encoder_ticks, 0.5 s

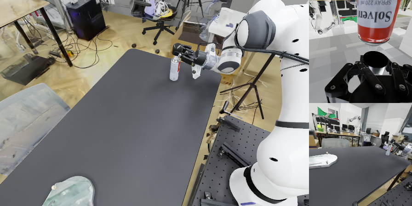R joints -55 54 -9 -98 106 70 -148, 525 -421 208, 87 41 29, -44 90 4, 52. Camera 247 281 722, 30 -53 -79, -87 -50 0
1419,2668,1942,938,3251,2845,366,52

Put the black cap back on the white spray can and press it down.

1416,2697,1944,969,3257,2852,341,12
